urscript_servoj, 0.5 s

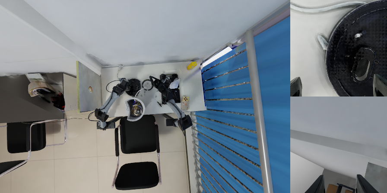R joints 27 99 67 58 -15 94, 438 -126 411, 65 63 42, 34 26 -91, 32. L joints -34 127 111 -60 -10 -34, 424 149 102, 31 0 -95, 2 -100 1, 73. Camera 249 -73 1207, 5 1 -100, -4 -100 -1
servoj([0.4733, 1.7352, 1.1670, 1.0182, -0.2692, 1.6449]) # right
rq_move(172) # right
servoj([-0.5893, 2.2100, 1.9425, -1.0397, -0.1726, -0.5867]) # left
rq_move(66) # left

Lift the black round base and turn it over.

servoj([0.4698, 1.7719, 1.1479, 1.0153, -0.2477, 1.6683]) # right
rq_move(171) # right
servoj([-0.5867, 2.2723, 1.9155, -1.0280, -0.1381, -0.5835]) # left
rq_move(64) # left
